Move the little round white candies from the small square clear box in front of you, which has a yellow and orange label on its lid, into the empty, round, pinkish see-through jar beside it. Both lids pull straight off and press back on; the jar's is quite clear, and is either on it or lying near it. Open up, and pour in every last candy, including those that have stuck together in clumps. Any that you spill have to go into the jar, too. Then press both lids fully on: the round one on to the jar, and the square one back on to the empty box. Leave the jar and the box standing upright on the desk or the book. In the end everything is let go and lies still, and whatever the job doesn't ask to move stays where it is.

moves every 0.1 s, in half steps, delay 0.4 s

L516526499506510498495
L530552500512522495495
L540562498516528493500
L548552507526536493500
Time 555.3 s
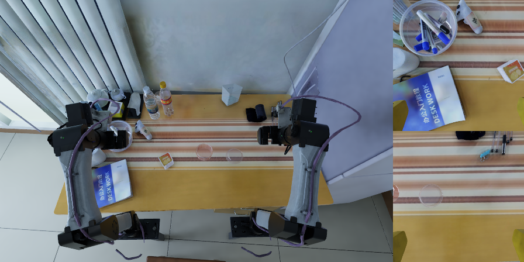C560 R573669342501588547600499499094 L419669338499588547600498506094

L551544517534540492500
L547536521532538494500
L549538521532540492500
L553540523534542492500
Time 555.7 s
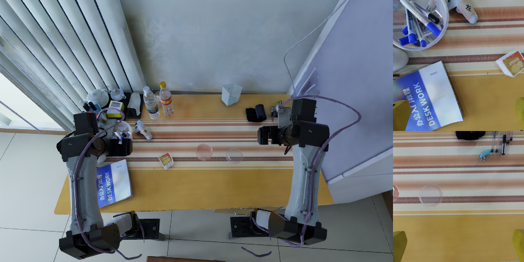C560 R573669342501588547600499499094 L423682335506588547600494498090

L547534519532538492500
L551534517532540492500
L551534521537542490500
L549534517532540492500
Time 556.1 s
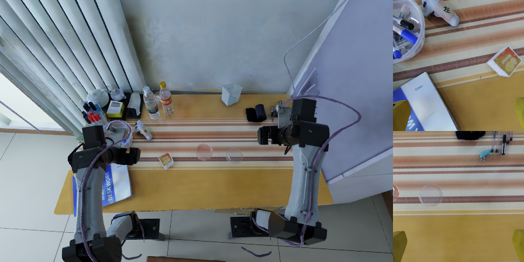C560 R573669342501588547600499499094 L429693335518583553598491481090

L553538515533542490500
L555536517537544490500
L549528515535538490500
L551530515535540490500
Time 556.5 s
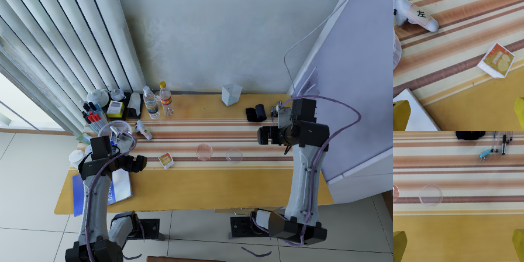C560 R573669342501588547600499499094 L435702335529578555594489466090

L551526517537540490500
L551532515535540490500
L545530512528536492500
L539518514528530492500
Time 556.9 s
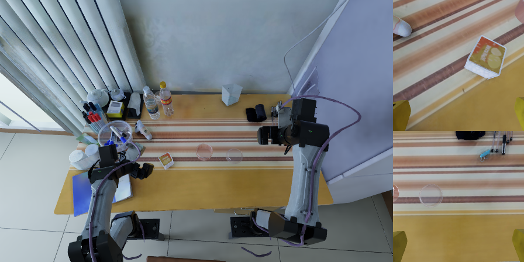C560 R573669342501588547600499499094 L441713335543571556585489449090

L535508514526526493500
L529504512524522493500
L526502509520520493500
L524502507516518493500
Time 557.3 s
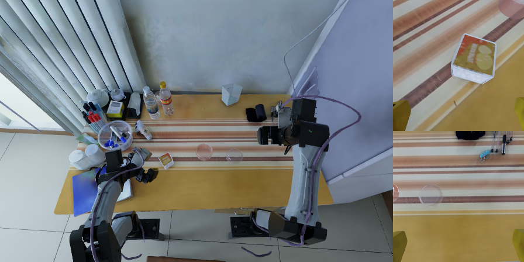C560 R573669342501588547600499499094 L447722335554564555576491436090

L524502503514516493500
L522502501512516493500
L522504499512514493500
L520502499510514495500
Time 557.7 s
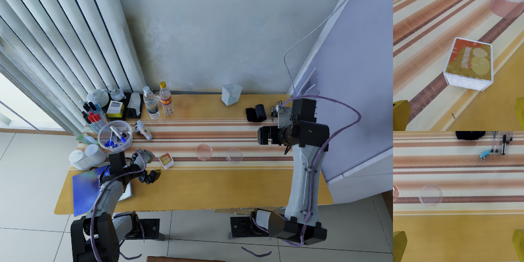C560 R573669342501588547600499499094 L450725336558560555571495430090

L518498499508512494500
L514492501508510494500
L512490499506508494500
L512492499504508494500
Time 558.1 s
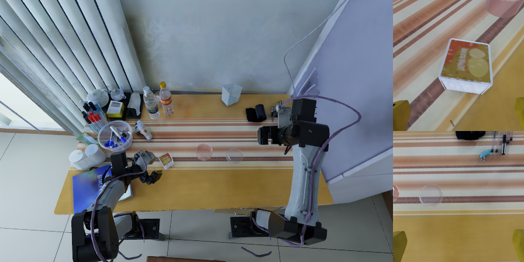C560 R573669342501588547600499499094 L451727336561558555569496428090

L512492497504506494500
L510494497502506496500
L506496496
L504498498
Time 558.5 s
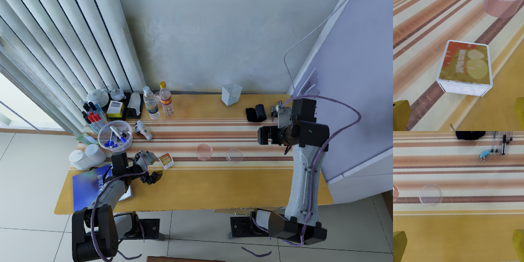C560 R573669342501588547600499499094 L452727337562557555567498426090

hold
hold
hold
hold
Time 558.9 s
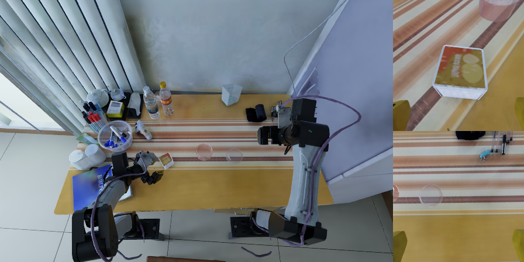C560 R573669342501588547600499499094 L453726337564554554565497424090

R472512500502486502494 L502522506
R444524503504474506494 L507542512500502500500
R438526503506470506500 L507546514
R428522504510466509493 L509542521502504500500
R424520506514464509493 L510528529508504500500
R426518506512466509500 L510522531510504501500
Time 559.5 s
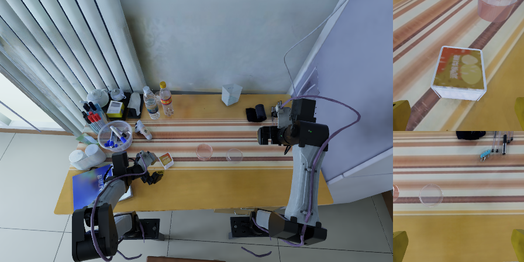C560 R570671342499589546600500503089 L454729337565555552564496423090

R421520508512464509500 L514518531510506501500
R417520512513460511500 L518516533510508501500
R429518508513466511500 L516512531508508500500
R425518508513464511500 L512504531508506500500
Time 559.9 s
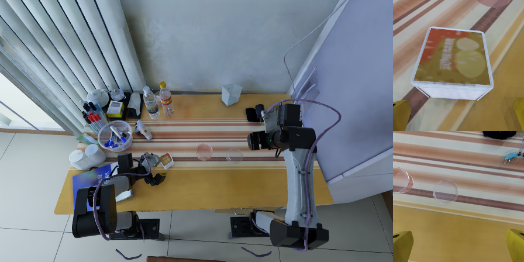C560 R559677341488588546598503520083 L457737338568556548561493421090

R421516510515460513500 L507496526508502500500
R429512508513464511500 L503498518506502500500
R428516506511464513500 L501496514
R421518508513462513500 L499496514
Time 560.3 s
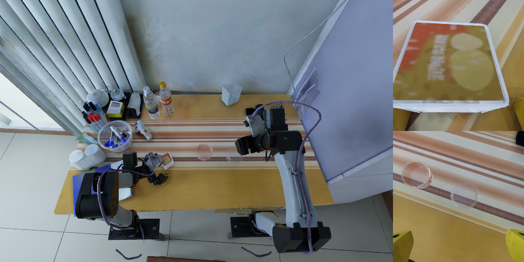C560 R549682342477586545593506536083 L460740340570555545557495418090

R426518506511464511500 L499496512
R422520506511462511500 L499496512504498500492
R417522510511460513500 L499496512504498500492
R425524508509464513500 L497496510502498500484
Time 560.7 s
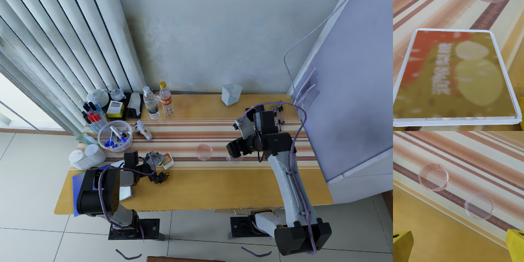C560 R538686342466584543585508552083 L460741341570555545556496418090

R422528506507462512500 L498498508502498500484
R417526508509460513500 L498500504500498500484
R424520506509464513500 L498502500498498500484
R420526504509462513500 L498502500498498500484
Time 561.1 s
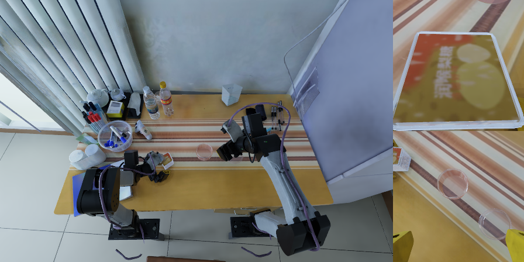C560 R527691342455581538574509567083 L460740342570554546556497417077

R418526504509460515500 L498502500498498500484
R424522502507462512500 L498502500498498502484
R420526502507460512500 L498494498498500502492
R418528500509458515500 L498484500498502502492
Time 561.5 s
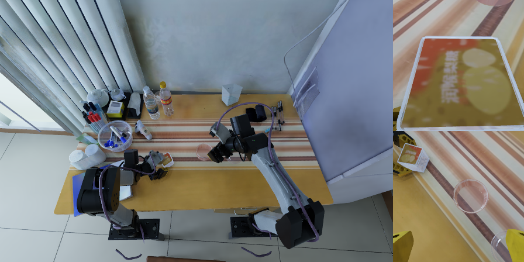C560 R517695343448579533563509577083 L460740342570554546556498417057

R424522498509462515500 L498482500498502502492
R422524498507460514500 L498478498500514502490
R416524497509456515500 L500478498504526500490
R428518498507462512500 L500480498504526500490
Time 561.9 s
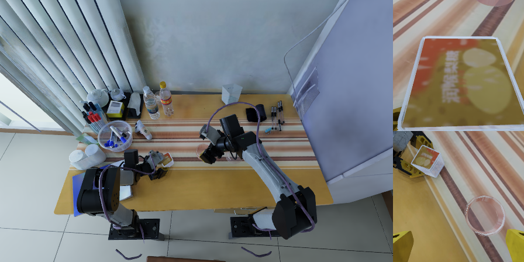C560 R505700344439576524546509588083 L460740343570554546556496418055

R422514500509460515500 L503484490502532498490
R416506503511458519500 L505492480496538498490
R422502504511462517500 L507496478494536496490
R420510500509460517500 L507494478496534496490
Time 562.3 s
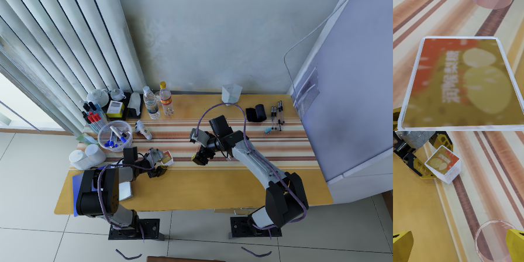C560 R494707343434574512529510595083 L460736345572555542551499414055

R424510496507462516500 L510494470496530494490
R424510498507462516500 L508494472496526494490
R442506495505470514500 L507494474496520494490
R450502493505474512500 L505492478496514494490
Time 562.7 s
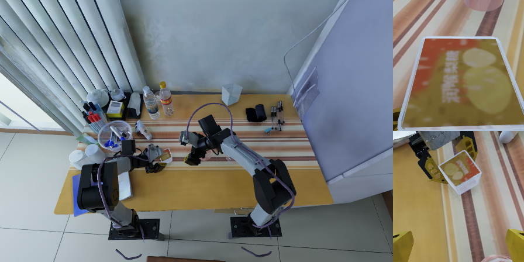C560 R484711344430571503512507599083 L459735346577556532539500408055

R456498494503478512500 L507494480496508492490
R456498496503478510500 L505492484496506492490
R460502494501480510500 L505494486496504492490
R466504492500482508500 L505494488496504492490
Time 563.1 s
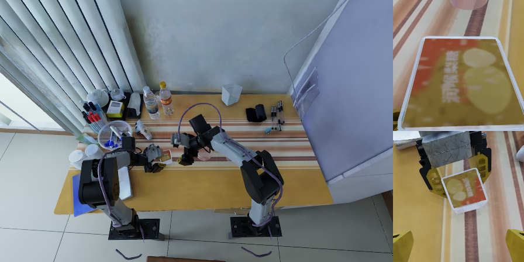C560 R476714344427568495498505600083 L460735345579557524530499404055

R473504489498482508500 L505494490498502494490
R472502491498484508500 L504494494
R475504489498484508500 L502496498
R475504487496484506500
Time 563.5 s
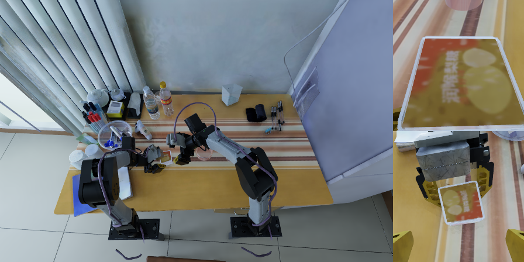C560 R471715345426567492491502600083 L460735344580556523528499404055

R479502485496488506500
R485500485494490504500
R491500485494492504500
R493500488494494504500
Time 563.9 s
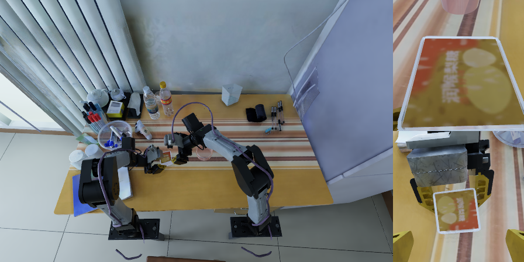C560 R468716345425565489486500599083 L460735343581554522527497404055

R493500488494494504500
R493500488494494504500
R495500488494494502500
R497500490496496502500
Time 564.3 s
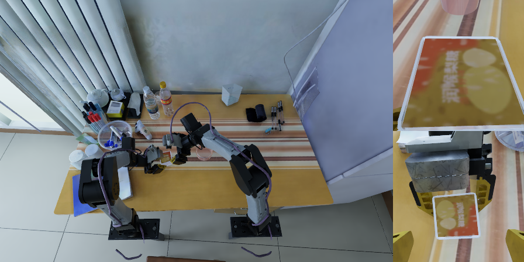C560 R467716345425565488484499599083 L460735343581554522527497404055

R498500494
hold
hold
hold
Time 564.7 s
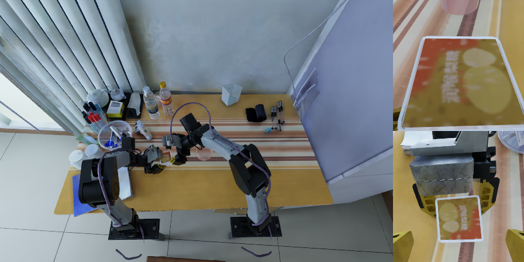C560 R466716344425564485482501598083 L460735343581554522527497404055

hold
hold
hold
hold
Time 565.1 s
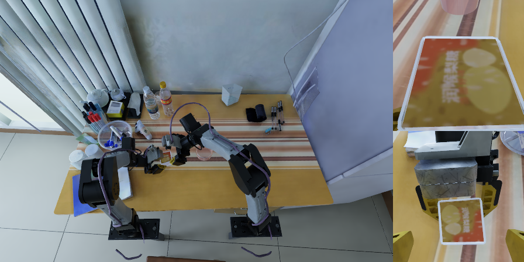C560 R466716343424563484481502598083 L460735343581554522527497404055

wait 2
R490516499498498498500
R482526499498496498500
R480530499
R478524501502494500500
R478512507504494502500
R475506511506496504500
R477504511506496504500
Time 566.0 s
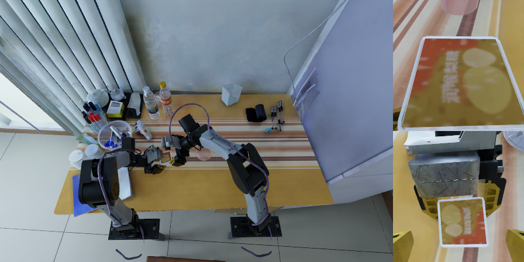C560 R465720342426564481480505598083 L460734343581554522527497404055

R484500507506498504500
R482498507506496504500
R480498507506496504500
R478502507506496504500
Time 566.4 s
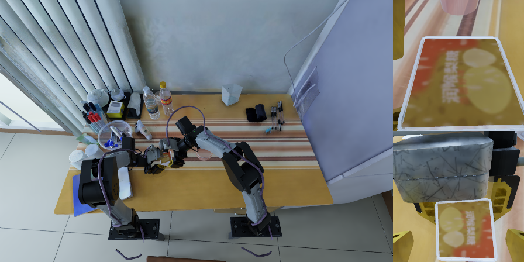C560 R463723342427565480478506597083 L460734343581554522527497404055

R482502505504498504500
R486498505504498504500
R489494509504500504500
R491494510504500504500
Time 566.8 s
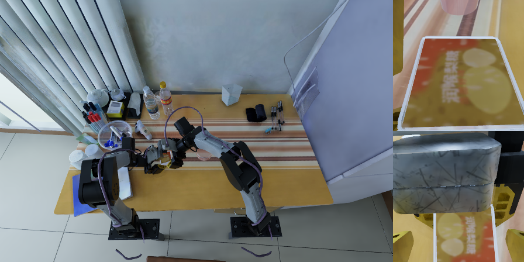C560 R461724341427565479476505597083 L460734343581554522527497404055

R489492509504500504500
R489494509504500504500
R492494508
R496496504
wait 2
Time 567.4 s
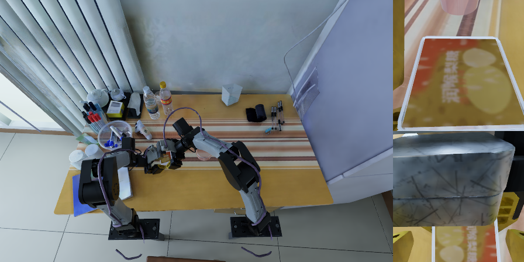C560 R460725342427565479475504597083 L460734343581554522527497404055

hold
R500500500500500500492
R500500500500500500492
R500500500500500500484
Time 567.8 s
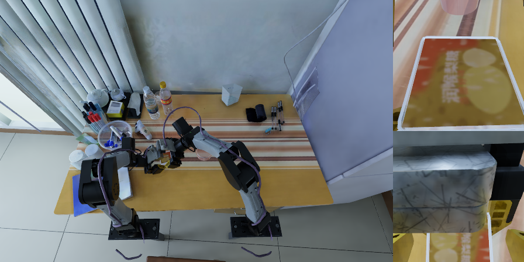C560 R459724342426564479475503597083 L460734343581554522527497404055

R500500500500500500484
R500500500500500500484
R500500500500500500484
R500500500500500500484
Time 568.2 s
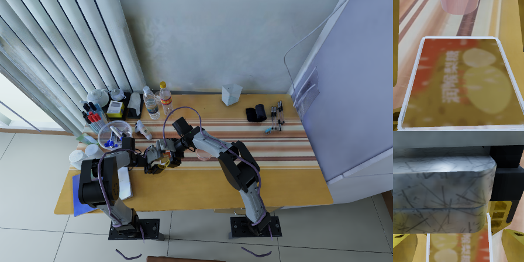C560 R459724342426564479475503597070 L460734343581554522527497404055

R500500500500500500484
R500500500500500500492
R500500500500500500492
R500490500500500500492 L500502500
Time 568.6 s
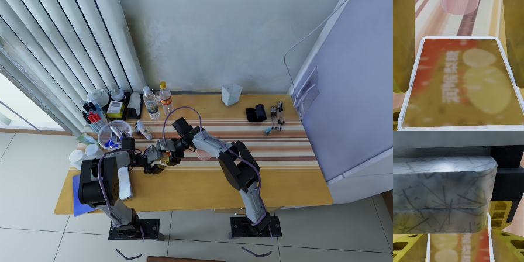C560 R459724342426564479475503597055 L460734343581554522527497404055

R500482500 L500504500
R500474500 L500508500
R500466500 L500510498
R500468500 L500510498
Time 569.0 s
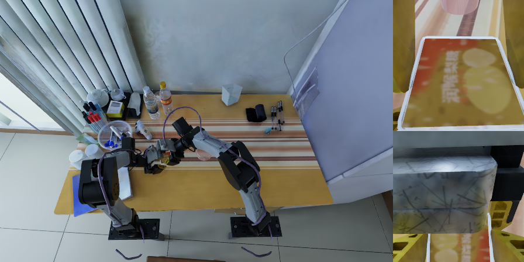C560 R459724342426564479475503597055 L460734343581554522527497404055

R502464500 L498514498
R502460502 L496516498
R504456502 L496518500
R506452502 L496520500
R506450502502500506490 L494522498498500506490
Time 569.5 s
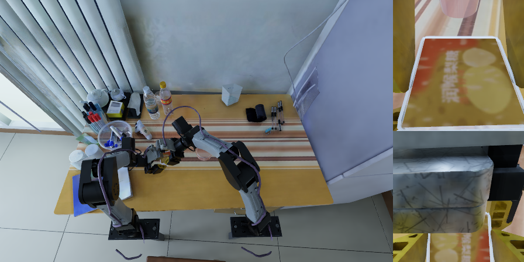C560 R460724342427565479475504597055 L461734343582552522527497404055

R504452500502498506490 L494522500498500506490
R502454500504498506490 L494524498498500508490
R502454500504498506490 L492524500498500508490
R502454498504498508490 L492524498498500508490
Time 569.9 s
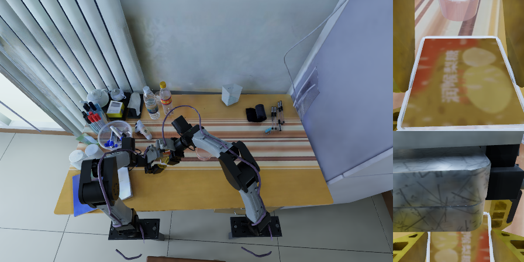C560 R460723342428566479476505597055 L461733343583551522527497404055

R502456498504498508490 L492524498496500508490
R502456498504498508490 L492522498498500508490
R500456498504498508490 L492520498498500508490
R500456500504498508490 L492520500497500510490
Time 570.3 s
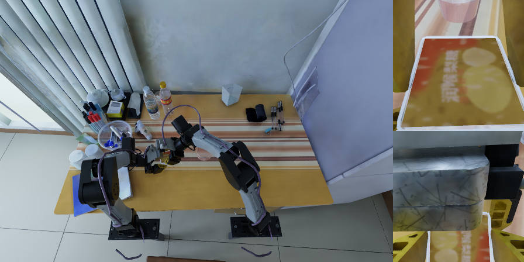C560 R460723342428566479476505597055 L462733343584550522527497404055

R500458500504498508490 L492520500497498510490
R500468500502498506490 L492518500498498508490
R502518502 L502492500
R490528501 L504494496
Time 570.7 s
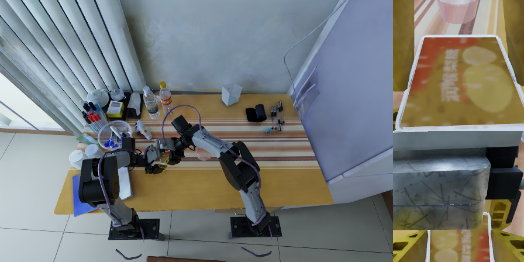C560 R460721342428566479475505597055 L462734343584550521527497404055

R488528499 L506490494
R488528499 L506490494
R488528499 L506490496
R490526499 L506490496
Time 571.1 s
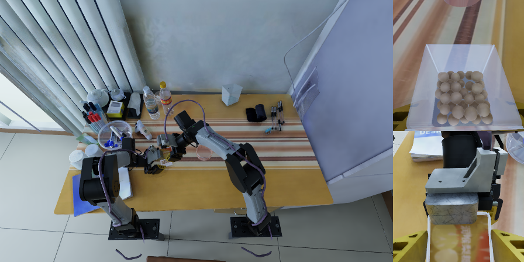C560 R462713343426564480475502597055 L459737344580555522528499404055

R496520502 L506490498
R504514502 L506490500
R508512504498504496490 L506490502
R510510503498504494490 L504490502
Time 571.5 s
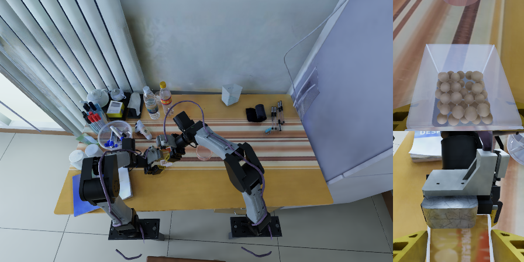C560 R460715342425563479474501596055 L460737343580556522528497404055

R510510503498504494490 L504490504
R510510503498504494490 L504490504
R510510503 L504492504
R508510502 L502492504
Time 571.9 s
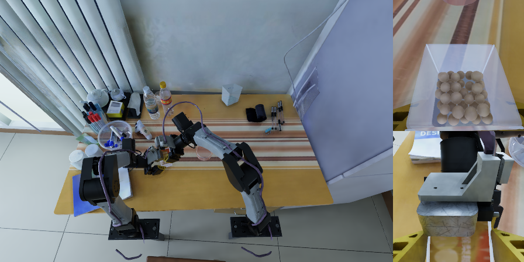C560 R459715342425562478474501596055 L460737343580555521528497404055

R508510500 L500494504
R508510500 L500496504
R506510498 L500496504
R506508498
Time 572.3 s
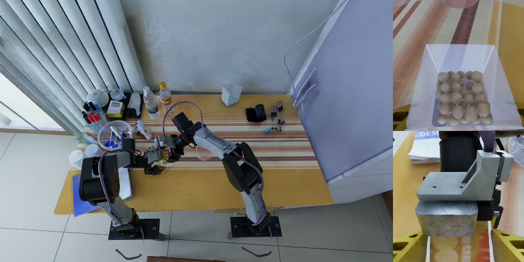C560 R459715342425562478474502597055 L460737343581554521528496404055

R504506496
R504506496
R502504496
hold
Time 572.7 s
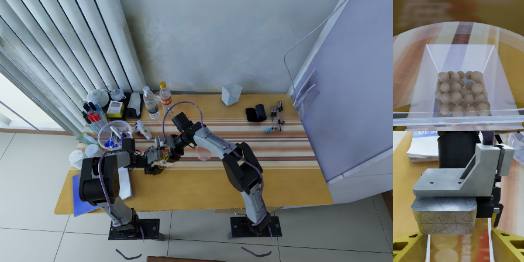C560 R460716343426563479475502597055 L460736343582554522528496404055

hold
hold
hold
R522482509500504502490
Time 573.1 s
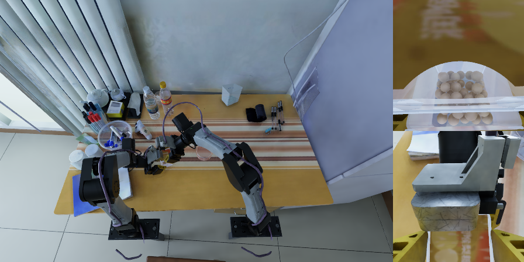C560 R460717342426564479475503597055 L460736343582554522528496404055

R545464518500508502490
R565446526502512502490
R555436521504510504490
R553434529508508506490 L510474499492496502490
R554448537508508506490 L518448495482490501490
R554462539506508506490 L524436495476486501490
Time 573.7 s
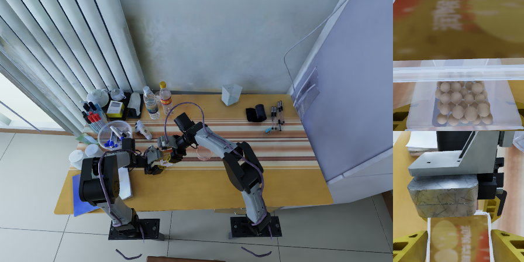C560 R464718344427565480478506597055 L460736343582554522528496404055

R559468551508510506490 L531440490470482500490
R557470553508508508490 L535456484460478502490
R555472555508508508490 L539464478456476504490
R555474559508506508490 L543474482456476504490
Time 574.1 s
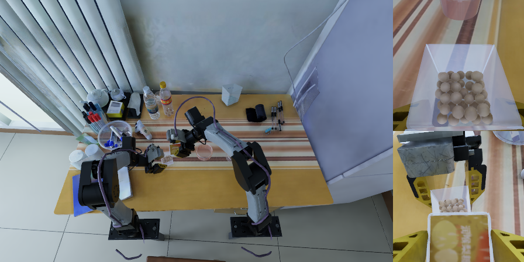C560 R475714351426566486487506599055 L463728343582553522529495405055

R553478563508506508490 L545482488458474506490
R553488565506506508490 L545492490458474506490
R534496542502502508490 L528500496468476506490
R534498542502502506490 L532500498472476506490
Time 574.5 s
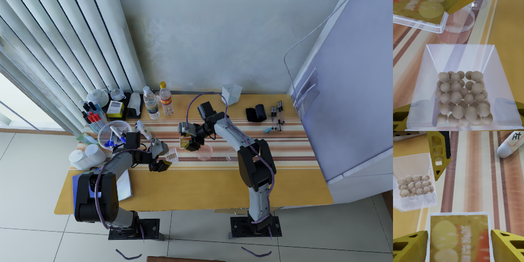C560 R486713360426567494496505600055 L471719340581555519535480409055

R538494546502504508490 L542500498474474507490
R543492556504504508490 L554500499474476507490
R538490546504504508490 L542502504482478505490
R532492540504504506490 L529504514486478505490
